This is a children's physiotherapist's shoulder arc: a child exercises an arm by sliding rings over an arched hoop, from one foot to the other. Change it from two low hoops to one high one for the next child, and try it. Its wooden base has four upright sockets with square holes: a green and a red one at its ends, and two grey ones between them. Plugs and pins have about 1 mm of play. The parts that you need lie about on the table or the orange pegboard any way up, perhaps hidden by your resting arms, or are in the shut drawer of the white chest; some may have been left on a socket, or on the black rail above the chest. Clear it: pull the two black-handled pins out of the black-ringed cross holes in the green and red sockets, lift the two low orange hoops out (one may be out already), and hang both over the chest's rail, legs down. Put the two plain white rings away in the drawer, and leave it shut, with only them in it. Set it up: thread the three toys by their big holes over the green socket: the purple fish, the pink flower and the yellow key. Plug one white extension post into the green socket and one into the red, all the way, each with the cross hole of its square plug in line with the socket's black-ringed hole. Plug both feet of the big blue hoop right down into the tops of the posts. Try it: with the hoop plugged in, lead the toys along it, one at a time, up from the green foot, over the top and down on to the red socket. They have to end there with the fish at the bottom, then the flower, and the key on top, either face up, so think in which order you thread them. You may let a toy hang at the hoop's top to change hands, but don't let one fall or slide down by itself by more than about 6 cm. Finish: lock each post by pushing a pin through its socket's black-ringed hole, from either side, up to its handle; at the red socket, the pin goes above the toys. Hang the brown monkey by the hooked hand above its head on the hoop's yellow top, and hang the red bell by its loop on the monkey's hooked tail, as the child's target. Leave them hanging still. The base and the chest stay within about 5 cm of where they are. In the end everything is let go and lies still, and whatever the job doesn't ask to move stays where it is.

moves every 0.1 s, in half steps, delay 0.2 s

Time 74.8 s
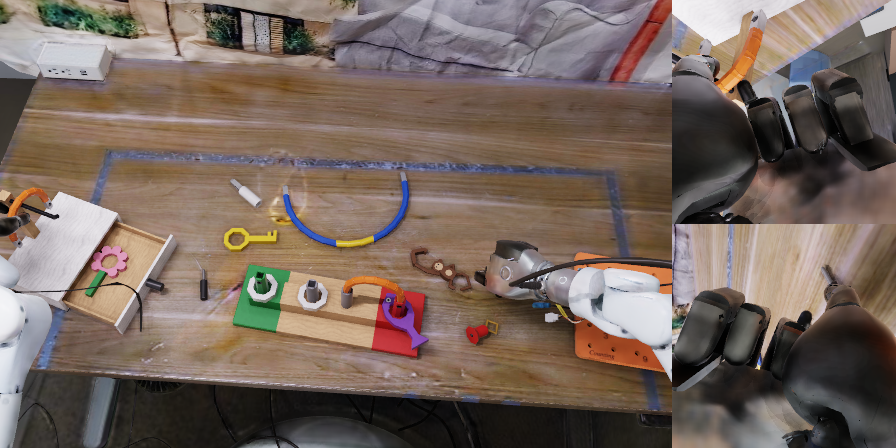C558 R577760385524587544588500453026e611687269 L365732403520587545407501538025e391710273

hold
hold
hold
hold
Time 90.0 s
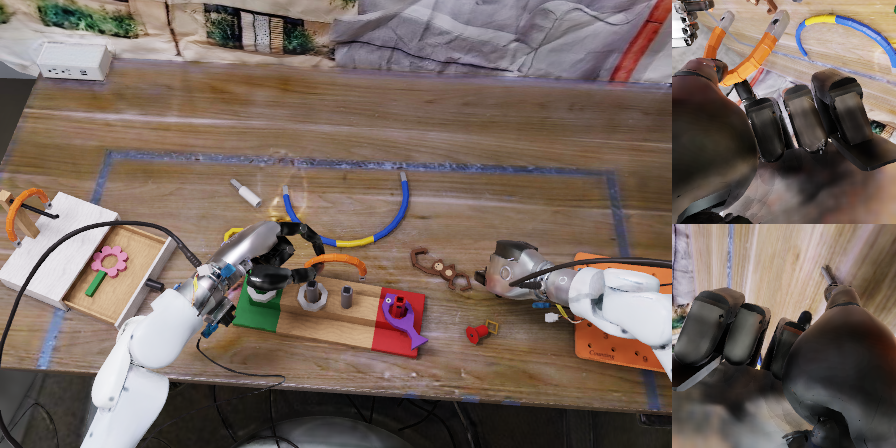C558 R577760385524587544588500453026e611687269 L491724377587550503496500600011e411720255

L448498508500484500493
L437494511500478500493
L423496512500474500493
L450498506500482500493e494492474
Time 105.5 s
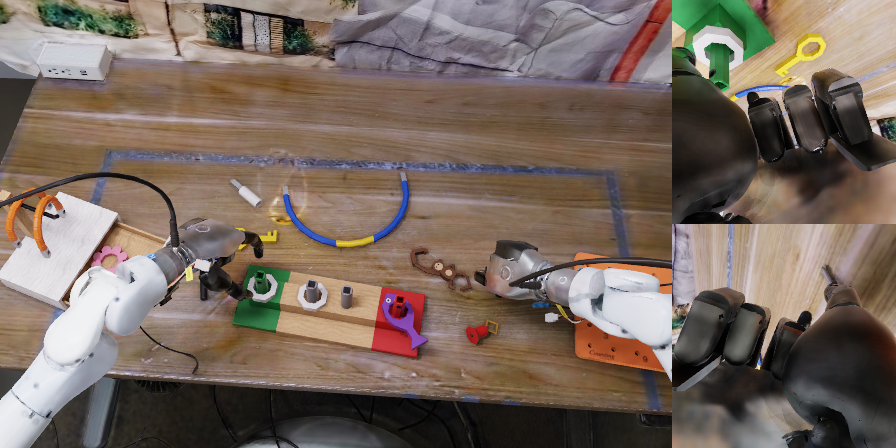C558 R577760385524587544588500453026e611687269 L464748381526596497517499598064e382702274

L504502502
hold
hold
hold
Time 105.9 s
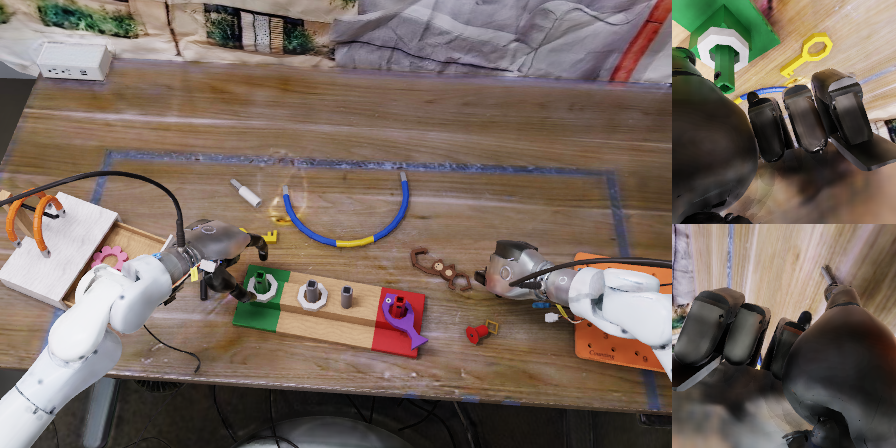C558 R577760385524587544588500453026e611687269 L465749381526597496519500598064e383702275

L500504502
L500510502
L502516500
L502516500500502500500
L502512500
L502512502
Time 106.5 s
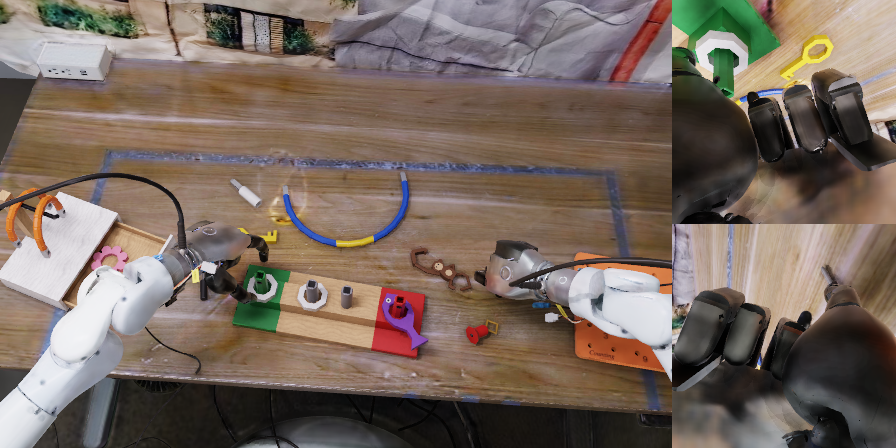C558 R577760385524587544588500453026e611687269 L465751381525597496519499598064e383702275

L502512502
L502514500
L502514500
L502516500
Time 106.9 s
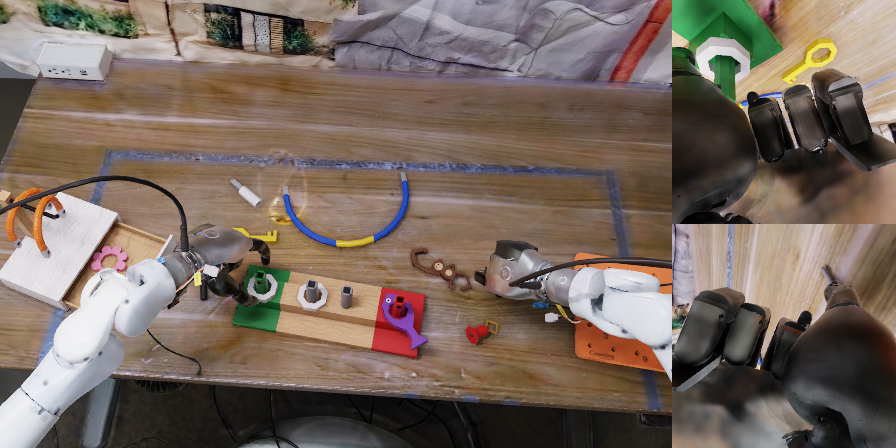C558 R577760385524587544588500453026e611687269 L465754381525597495520499598064e383703275

L504516500
L502510500
L502510500
L502512502
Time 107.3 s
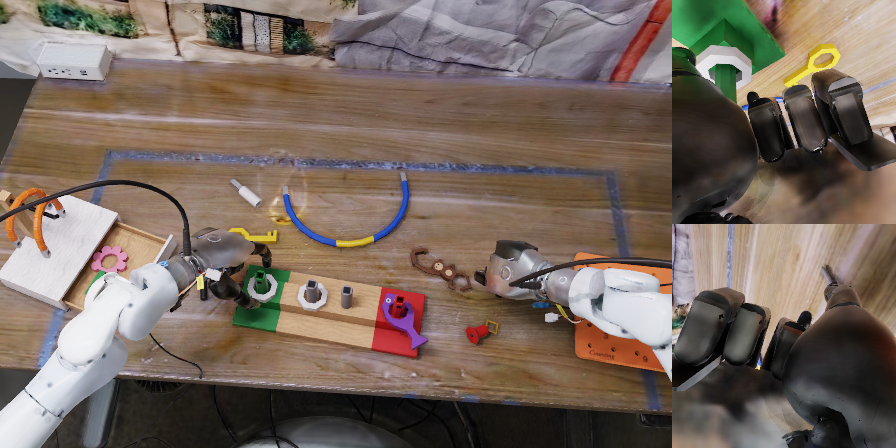C558 R577760385524587544588500453026e611687269 L466756381525597495520500598064e384704275

L502516500
L502512500
L500510500
L500510500
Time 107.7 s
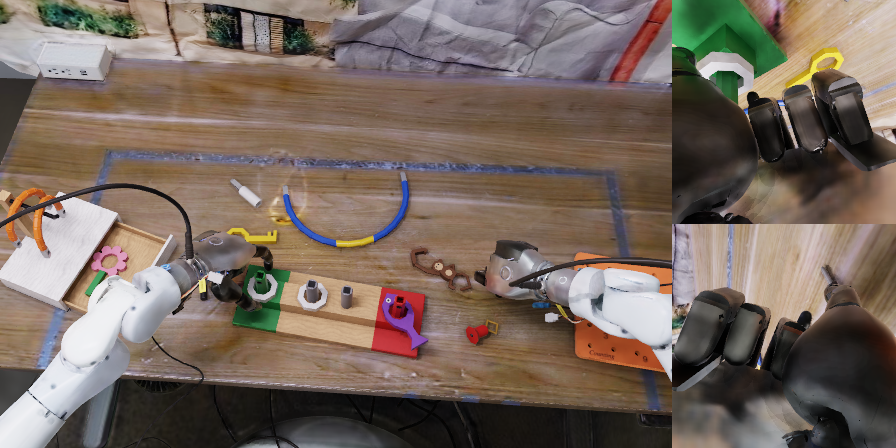C558 R577760385524587544588500453026e611687269 L466759381525597495520500598064e385704275

L500506500
hold
hold
hold
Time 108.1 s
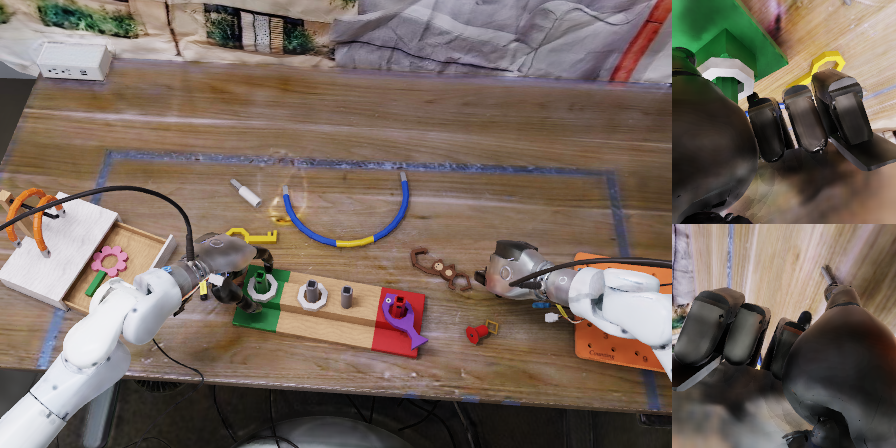C558 R577760385524587544588500453026e611687269 L466760381525597495520500598064e385704275

L500500500498502500460
L500500500498502500460
L500498502500500500460
L500500502500500500460
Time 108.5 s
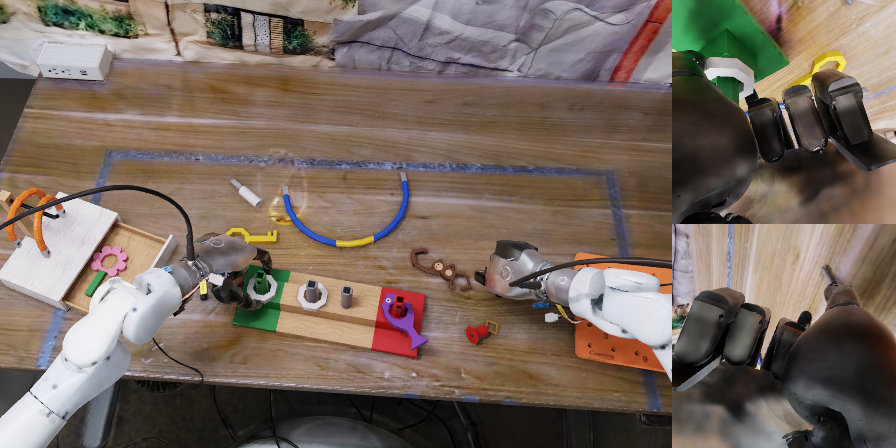C558 R577760385524587544588500453027e611687269 L466760381525597495520500598048e385704275

L500500500500500500460
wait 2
L500480500
L500460502
L498436504
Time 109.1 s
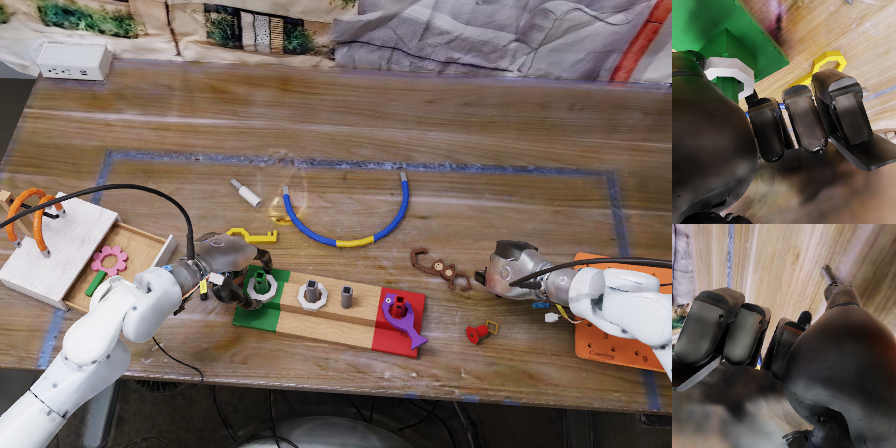C558 R577760385524587544588500453027e611687269 L467759381525597494521500598048e384704275

L498422504
L493420507
L487424507
L458456505502496500490
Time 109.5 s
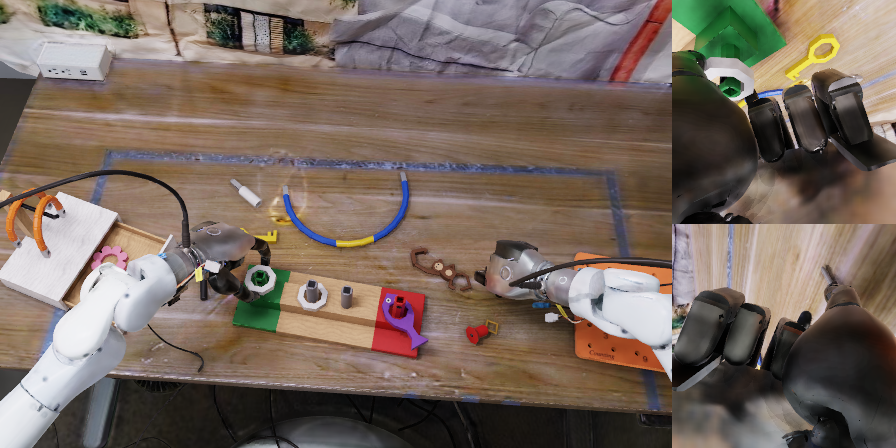C558 R577760385524587544588500453027e611687269 L466747380525596494521501598048e382702276

L434482505502492500490
L442502501500494502490
L442512501500494502490
L436518501500494500490
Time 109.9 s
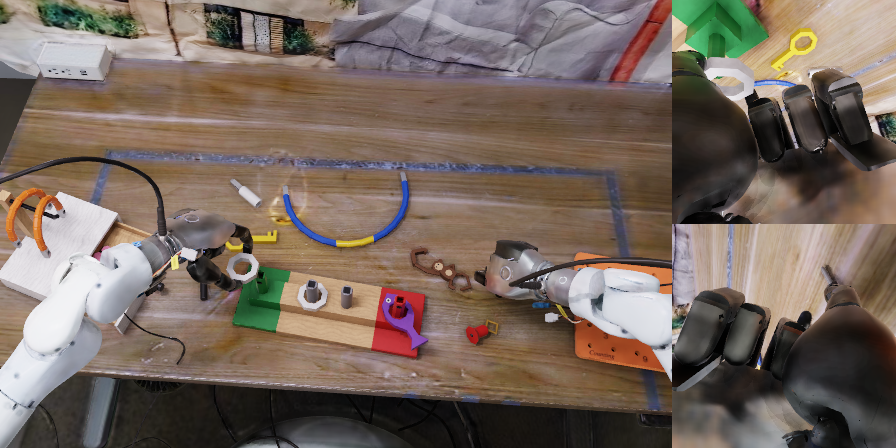C558 R577760385524587544588500453027e611687269 L457741381525597495518500598048e379698273

L422524500500492500490
L442516501
L442516501500494502490
L436518501500494500490
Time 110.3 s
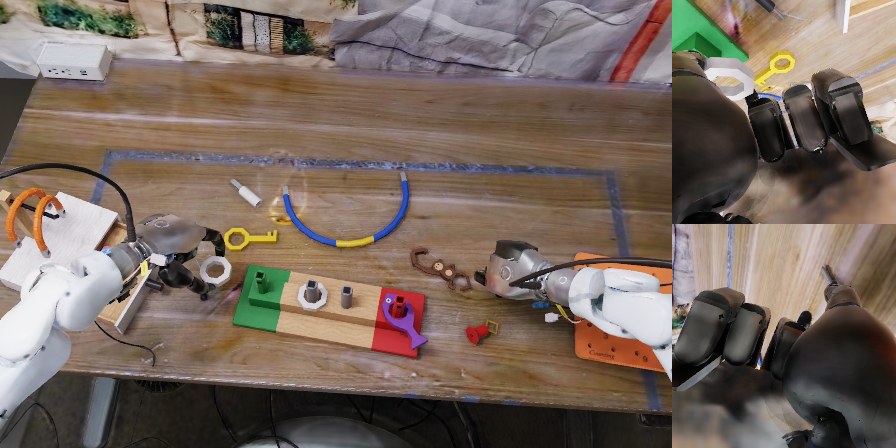C558 R577760385524587544588500453027e611687269 L446745381526597497514500599048e376695268

L422524500498492500490
L442518501
L444516501500494502490
L438518499500494500490
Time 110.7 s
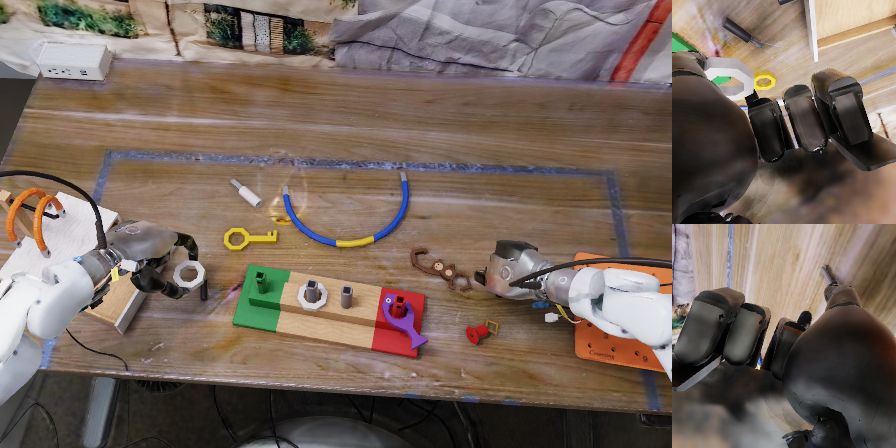C558 R577760385524587544588500453027e611687269 L434748381526597497510500599048e374693264

L424522498500492500490e487480485
L442516501e489484491
L442516501498496502490
L436518499498496500490
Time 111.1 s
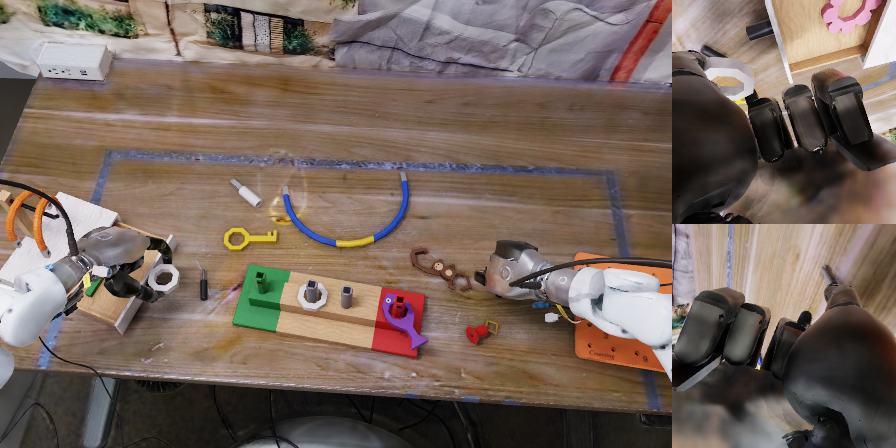C558 R577760385524587544588500453027e611687269 L422752381526597499506499600048e373691261

L422522500500492500490
L444518499500494500490
L448522498500494500490
L448526498
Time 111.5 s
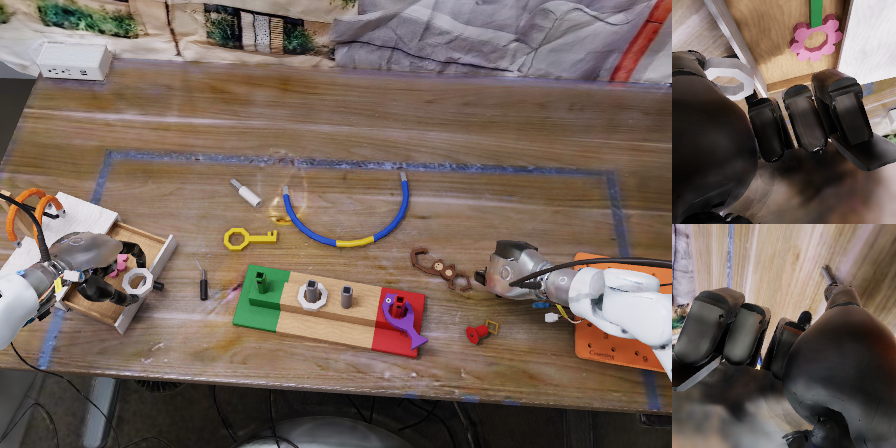C558 R577760385524587544588500453027e611687269 L411755381526597499503500600048e372689260

L446530498498494500490
L468518499
L486518501
L494524502
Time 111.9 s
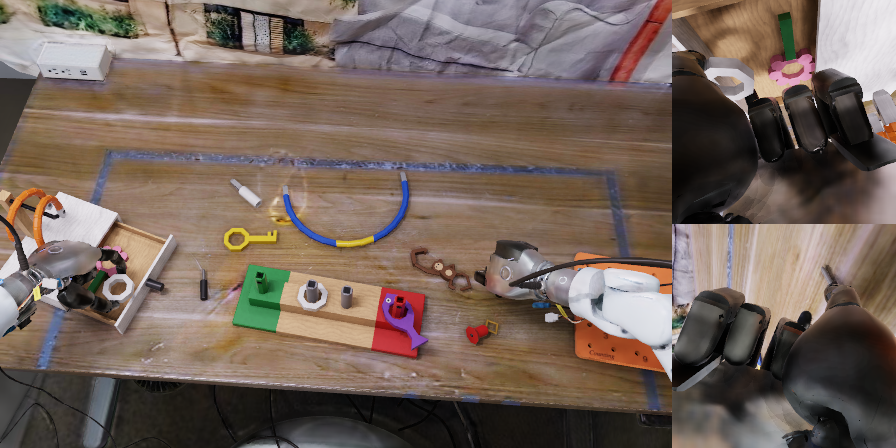C558 R577760385524587544588500453027e611687269 L402760380526596499500501600048e372689260

L492528501
L494524500
L496514500
L500512500
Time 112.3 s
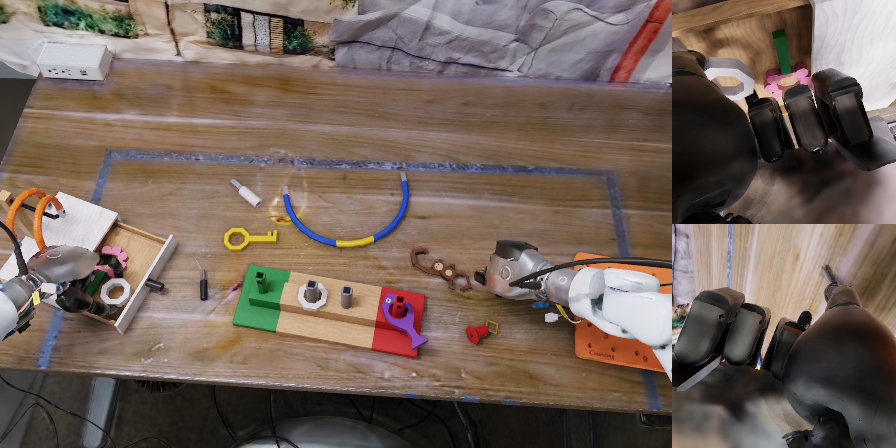C558 R577760385524587544588500453027e611687269 L401765381526597499501500600048e372690261

L500512500
L500514500
L500516502
L500514502
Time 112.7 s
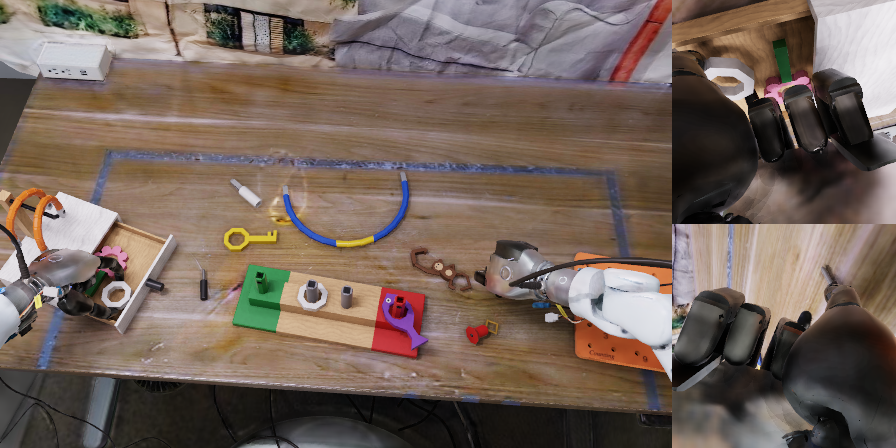C558 R577760385524587544588500453027e611687269 L401767380526597499501500600048e373691261

L500508500
L500504498
L500504498
L500504498
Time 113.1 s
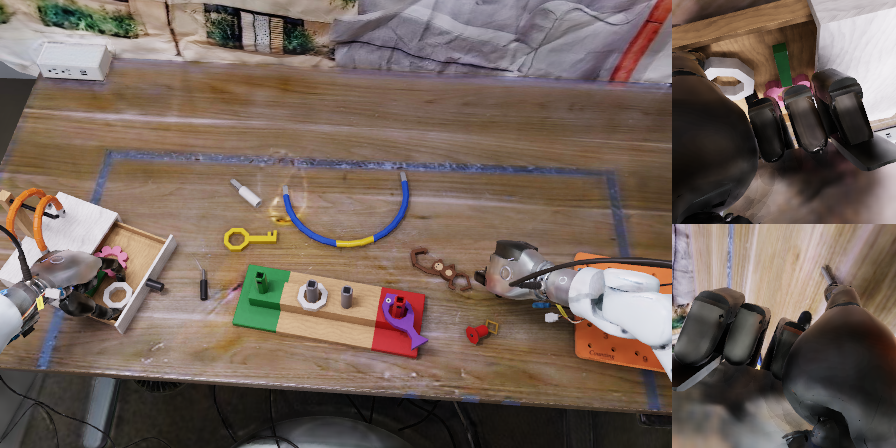C558 R577760385524587544588500453027e611687269 L401768381526596500500500600048e373692262

L500504498
L500504498
L500504498
L500504498
hold
L504500500
L508498503
L508498501500500500514
L504498502500500500514
L502496502500500500514
L502496502
L502496502
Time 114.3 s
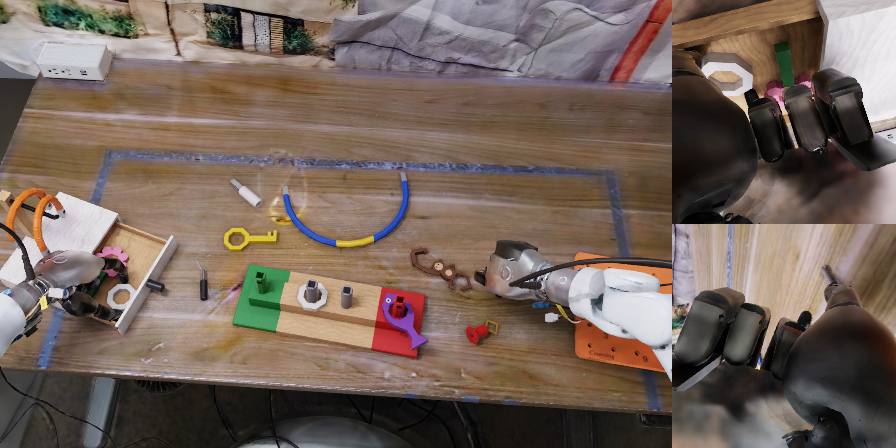C558 R577760385524587544588500453027e611687269 L402769381526597500500500600055e373692262

L500496502
hold
L500474500
L500454500
L515430513502500504500
L530420524503500508500
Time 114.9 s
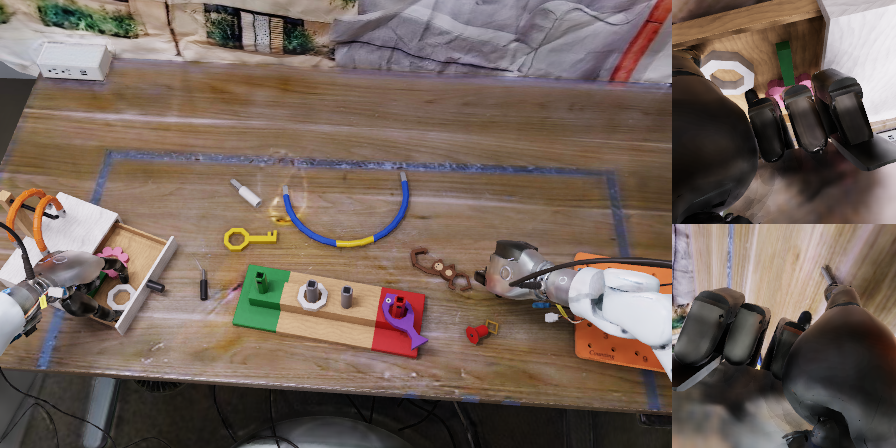C558 R577760385524587544588500453027e611687269 L402766380526596498501502600055e373691262

L555432532505502512489
L565454535505502514489
L573466534503502514495
L550476522501502508500
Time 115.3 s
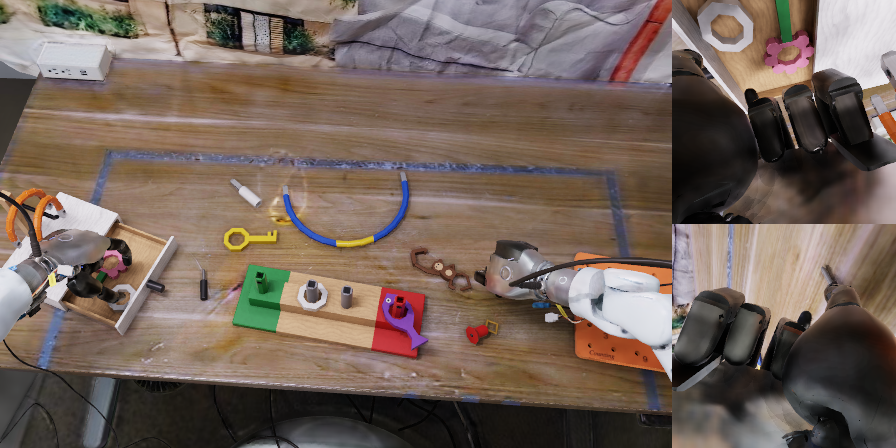C558 R577760385524587544588500453027e611687269 L409755385518598499500501600047e372689263

L550486524501502508493
L557496532501500512493
L577496536503502514500
L560496523503504508500
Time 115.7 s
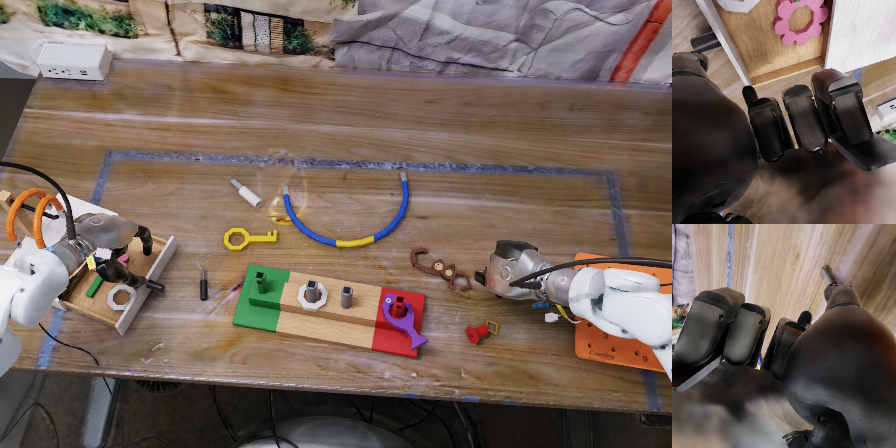C558 R577760385524587544588500453027e611687269 L419753391510600499499501600040e373691269

L560502521500504506495
L561506529499500512494
L577506534501502514500
L562502525501502508500
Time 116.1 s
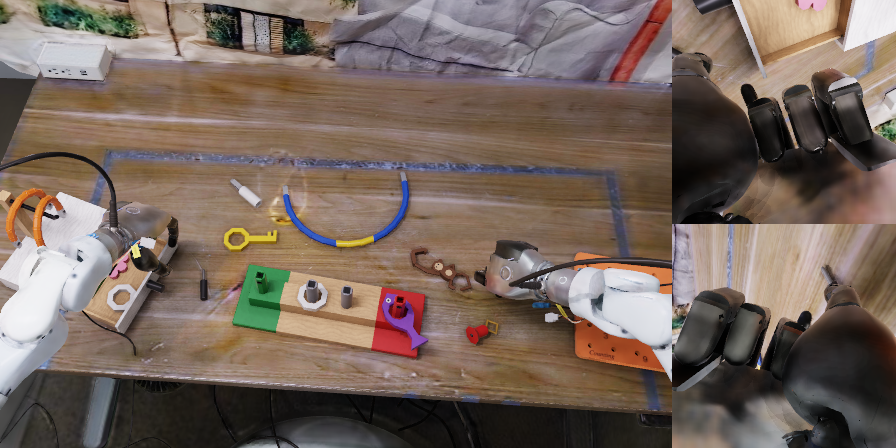C558 R577760385524587544588500453027e611687269 L429755396501600499500501600034e377695278

L560506523501502508500
L559508531501500512500
L577510532501502512500
L556508524501502508500
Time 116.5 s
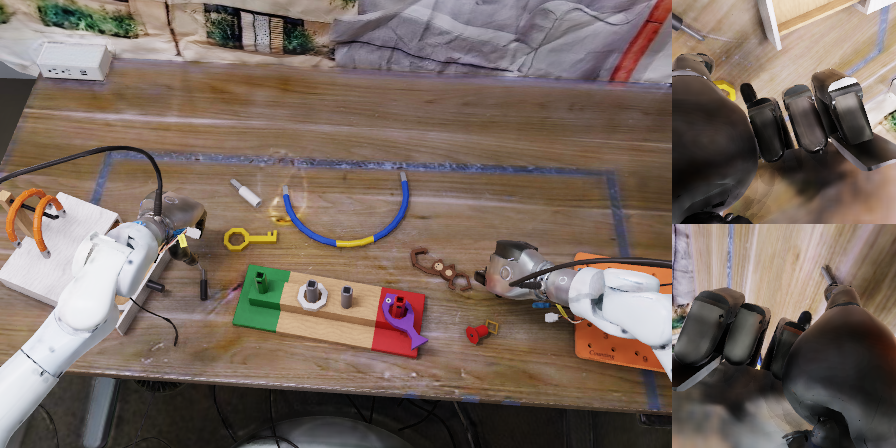C558 R577760385524587544588500453027e611687269 L440756401492600500500500600034e385700288

L556508524499502508500
L552510528499500512500
L560506527501502510500
L550508522499500508500
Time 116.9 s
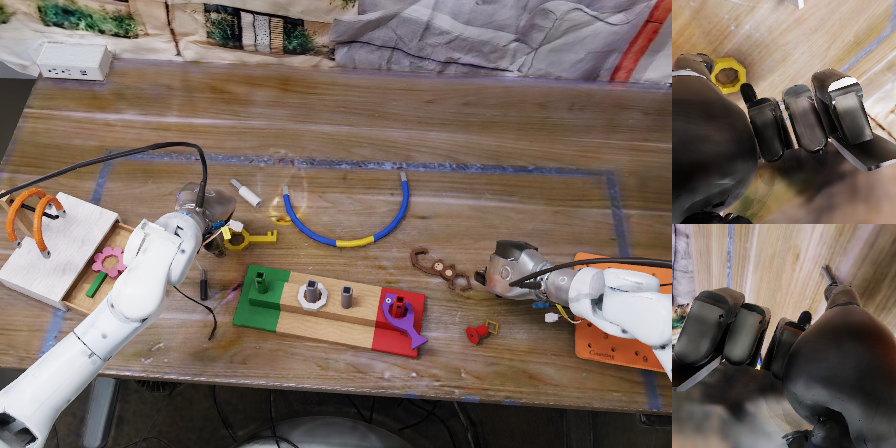C558 R577760385524587544588500453027e611687269 L452759407484599500501500600034e395704297

L529504516
L525500514500500504500
L519500513
L523500510500500504500
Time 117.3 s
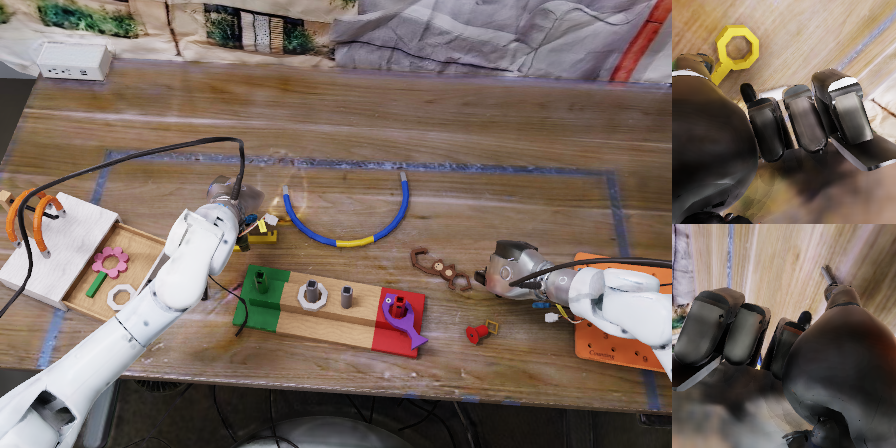C558 R577760385524587544588500453027e611687269 L458760410479598500501501600034e403706304

L517500511
L515500511500500502500
L513498509500500504500
L513498509
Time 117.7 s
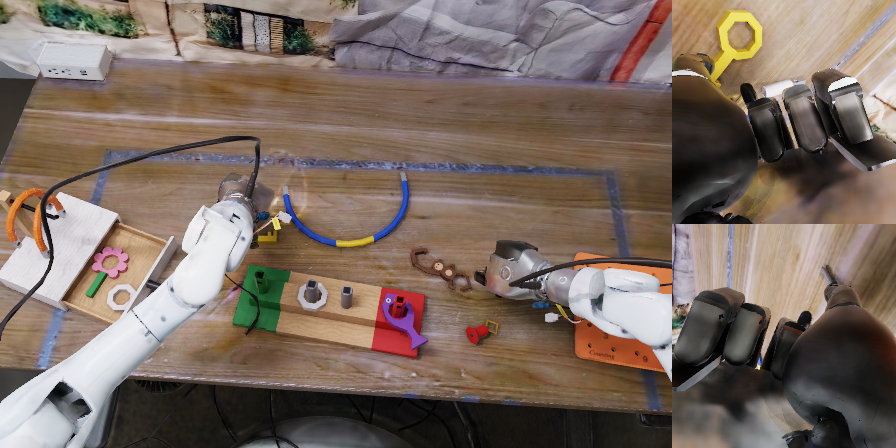C558 R577760385524587544588500453027e611687269 L463761411476597500501501600034e407706306

L515498509
L507498507e503492512
L502496504e497492510
L498496504
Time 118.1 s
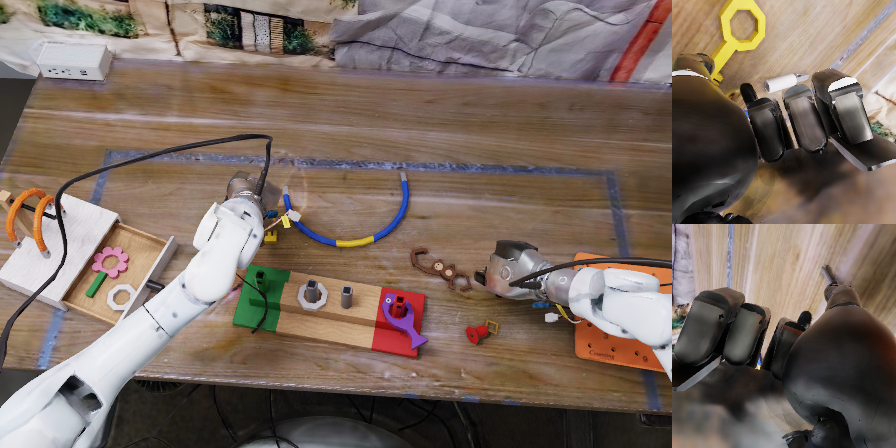C558 R577760385524587544588500453027e611687269 L465762412475597499502501600034e409706308

L500496502
L500496504
L498496504
L498494504
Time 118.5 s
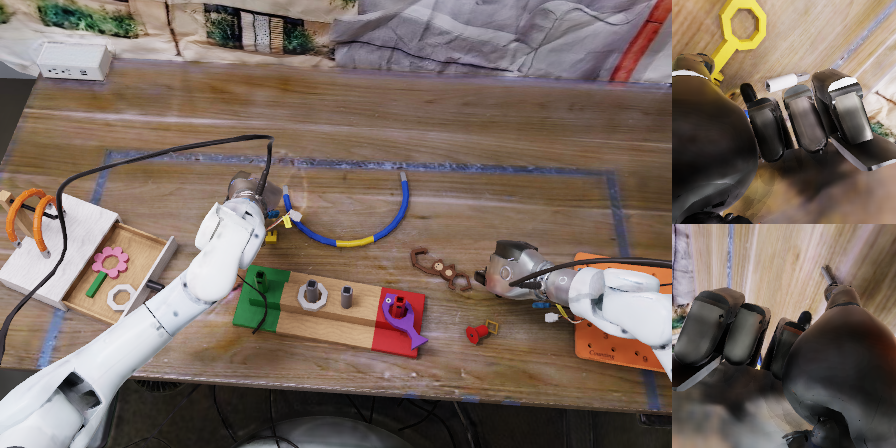C558 R577760385524587544588500453027e611687269 L465761412475597500501501600034e409705309

L500494502
L500494502
L498496504
L498496504
L498496502
L498494502
L498494502
L500496504
L500496504
L500496502
L500494502
L500496502
L500496502
L500496502
L500496502
L500496502
L500496502
L500496502
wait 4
L498506500
L498512500
L496518500
L496522496
L500518494
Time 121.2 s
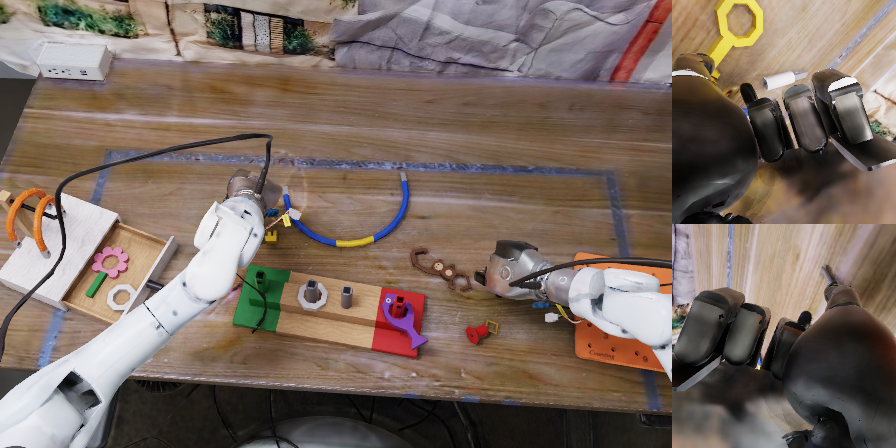C558 R577760385524587544588500453027e611687269 L464762413475597501501500600034e409705309

L502518494
L502518496
L500522496
L500524496
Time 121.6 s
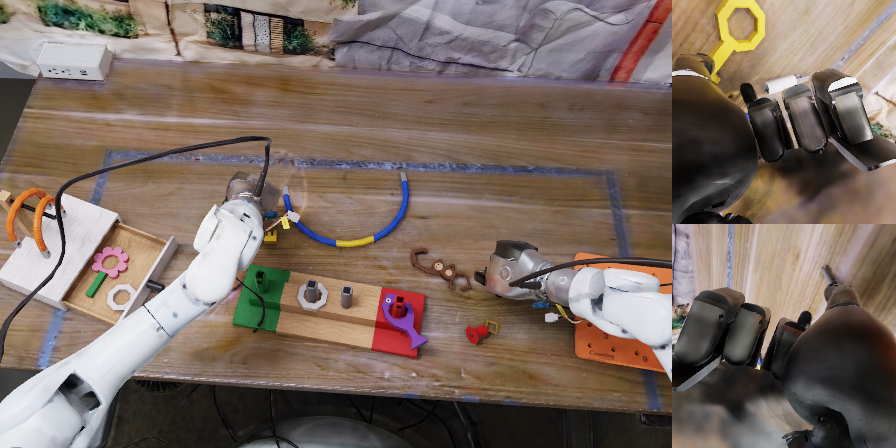C558 R577760385524587544588500453027e611687269 L464764413475597501501500600034e409705308

L498524494
L498522494
L500516494
L502516496
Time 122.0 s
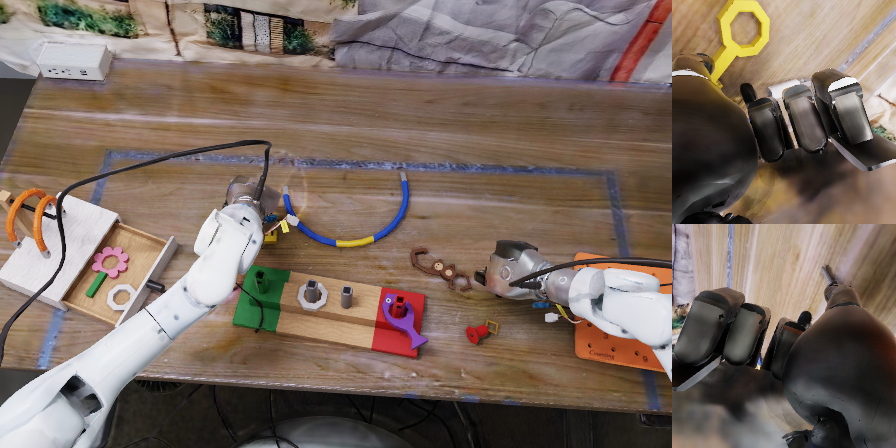C558 R577760385524587544588500453027e611687269 L463767413475597500501500600034e409706308

L502520496
L500524494
L500522494
L502518494
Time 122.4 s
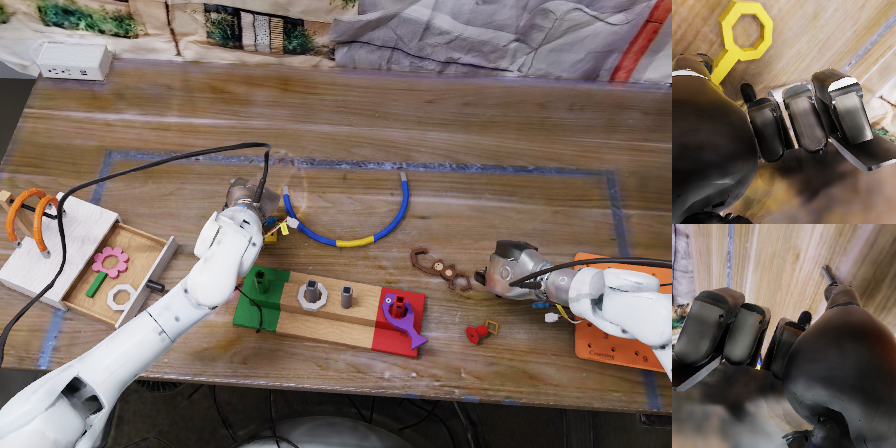C558 R577760385524587544588500453027e611687269 L463769414475597501501500600034e410706307

L502516494
L502512494
L502510494
L502508496
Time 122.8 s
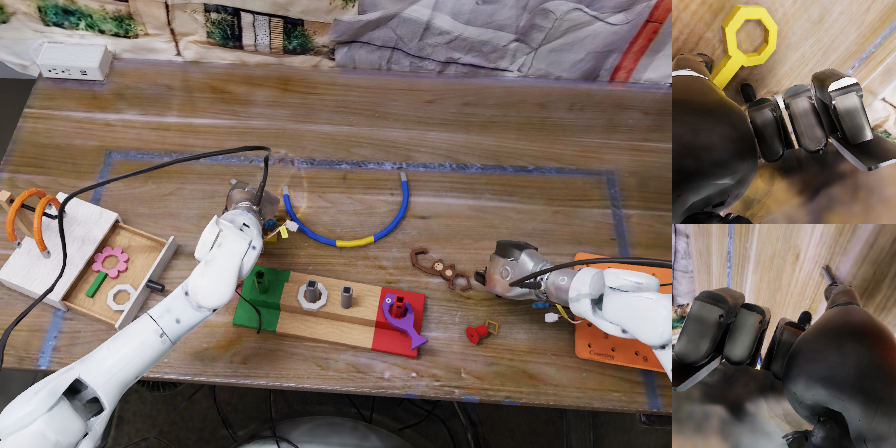C558 R577760385524587544588500453027e611687269 L463771413475597500501500600034e410707307

L502508496
L502508494
L500500500
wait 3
L500502498500500500481
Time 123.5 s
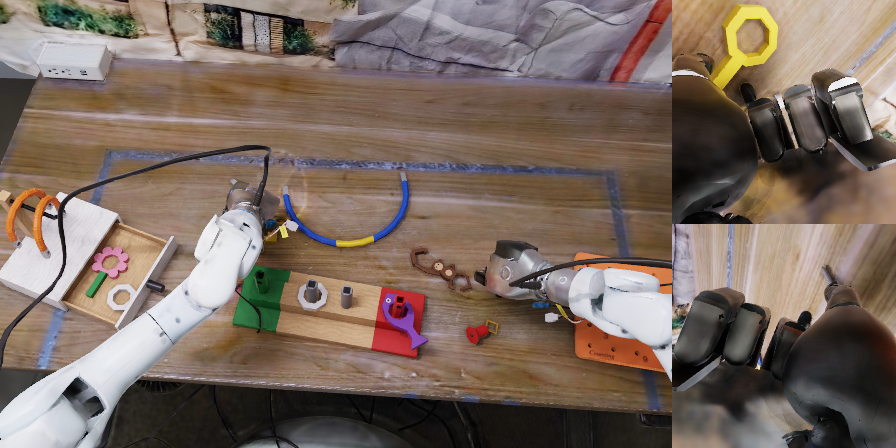C558 R577760385524587544588500453027e611687269 L463771414475597500501500600034e410707307

L500502498500500500481
L500502500500500500494
hold
hold
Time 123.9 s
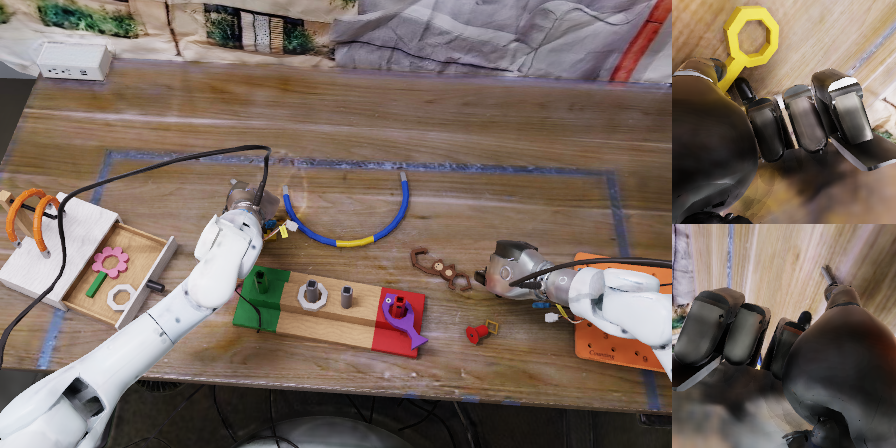C558 R577760385524587544588500453027e611687269 L463771414475597500501500600013e410707307

hold
hold
L502502498500500500486
L500504498500500500486
L500504498500500500493
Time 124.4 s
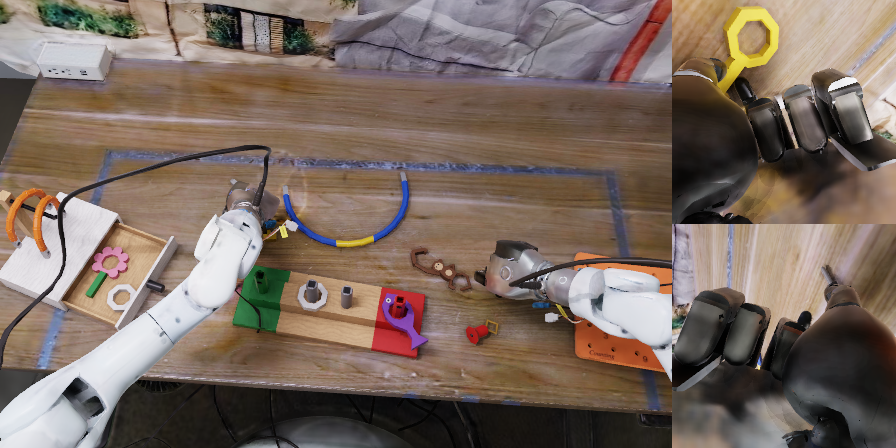C558 R577760385524587544588500453027e611687269 L463771414475597500501500600010e410707307

L500504498500500500493
L500504498500500500493
L500504498
L500504498
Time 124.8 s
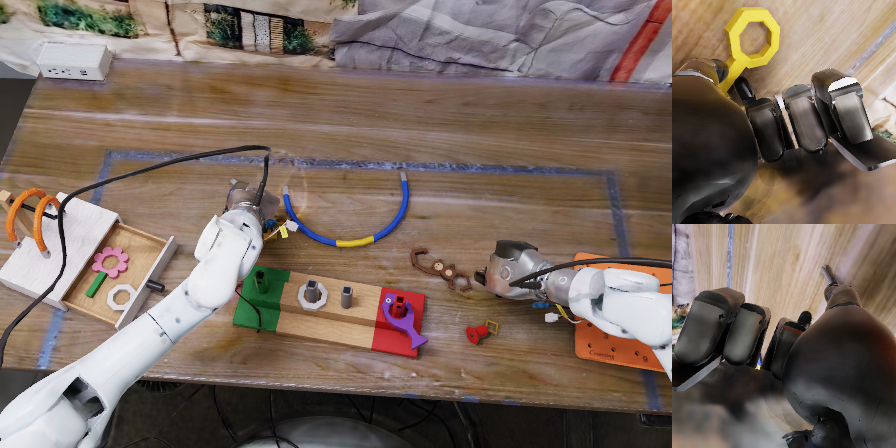C558 R577760385524587544588500453027e611687269 L463771414475597501501500600010e410707307

L500504496
L500504496
L500504498
L500504498
L500504496
L500504496
L500504496
L500504496
L500504496
L498502498
L500502498
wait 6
L500484496
L500466494500504500493
L503436490504514500493
L505414486504524500493
L506406477504532498493
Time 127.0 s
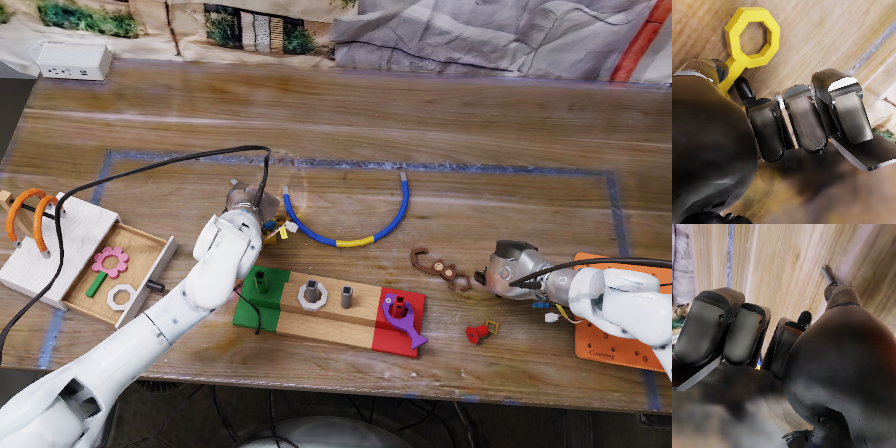C558 R577760385524587544588500453027e611687269 L463767411475597500505501600010e406705307

L506402473506536498493
L504412472506538500493
L506424469506538500493
L506438469504538500493
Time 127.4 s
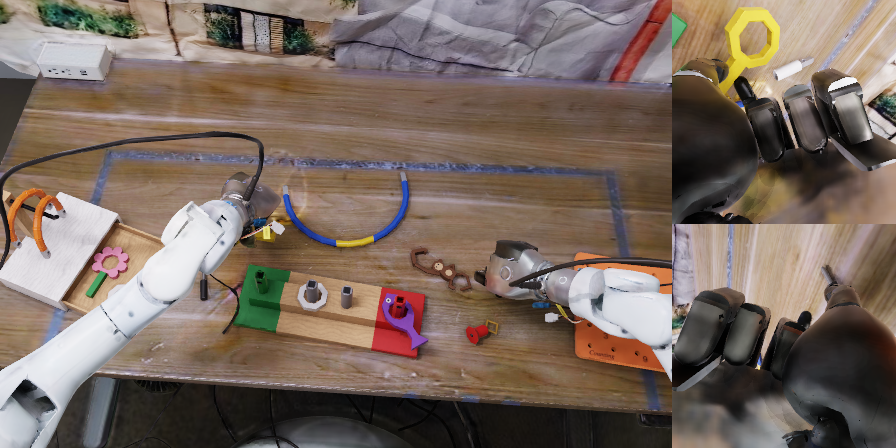C558 R577760385524587544588500453027e611687269 L465751404477597506529501596010e394699305

L504444472504538500493
L504450472504538500493
L504448474506538500493
L504456472506538500493
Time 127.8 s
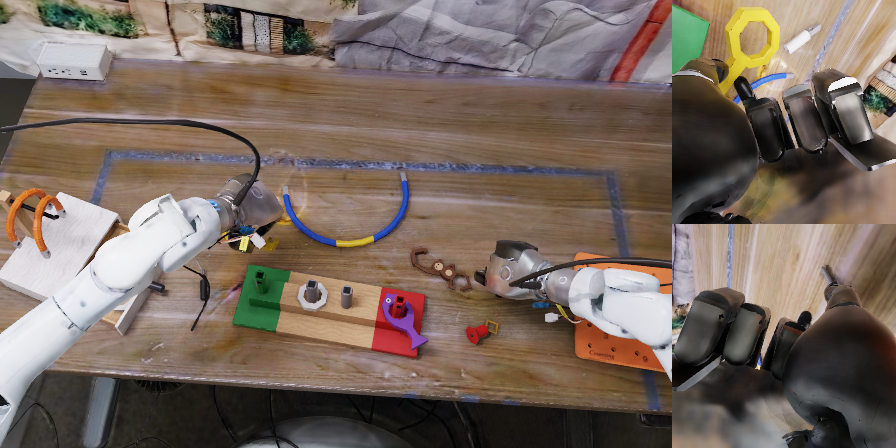C558 R577760385524587544588500453027e611687269 L466743395480597511554501584010e385691303

L504462470504538500493
L504472470504538500493
L504476472504536500493
L502482470502536500493
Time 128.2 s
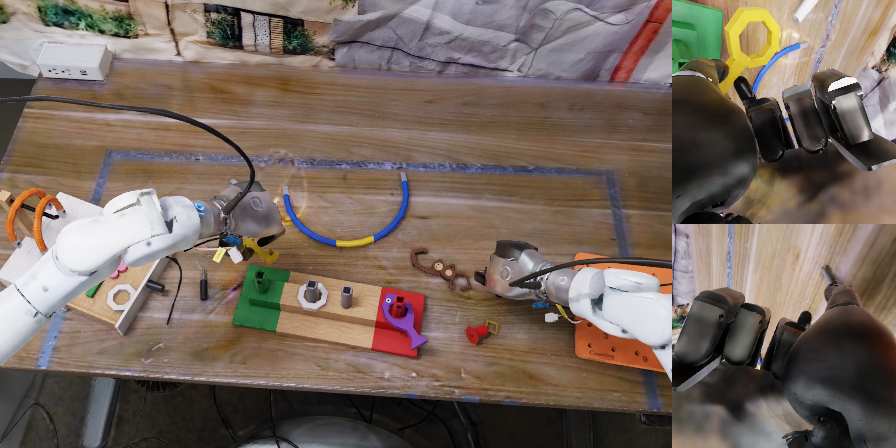C558 R577760385524587544588500453027e611687269 L468737387484597518575500566010e380684303

L504484470502538500493
L503496468502538500493
L505504465502538498493
L502514472502532500493
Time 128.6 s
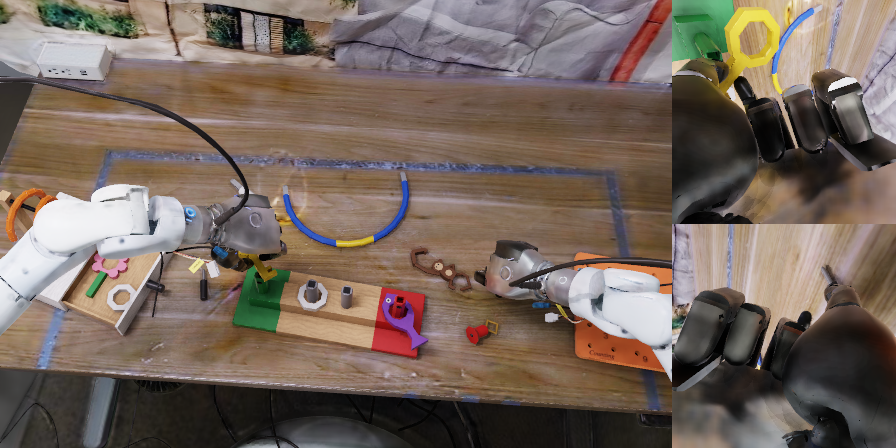C558 R577760385524587544588500453027e611687269 L469736380490597522590500544010e378680304

L502514480502524500493
L505512484500518498493
L505508488500514498493
L504504496502510500493
